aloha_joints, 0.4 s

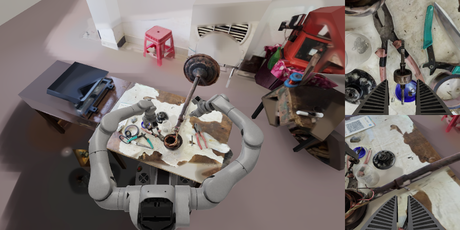R joints 24 -55 -114 -89 81 -51 22, 637 -207 200, 33 33 -88, 71 -71 0, 21. L joints -15 18 128 -69 -7 -9 -59, 610 117 68, 15 9 -98, -53 85 0, 59. Camera -118 -42 1335, 55 -2 -84, 0 -100 2
[-0.269, 0.307, 2.232, -1.206, -0.122, -0.161, -1.032, 0.50, 0.419, -0.969, -1.985, -1.560, 1.409, -0.898, 0.389, 0.17]

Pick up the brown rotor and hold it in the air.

[-0.243, 0.292, 2.246, -1.191, -0.111, -0.160, -1.004, 0.50, 0.419, -0.969, -1.985, -1.560, 1.409, -0.898, 0.389, 0.18]
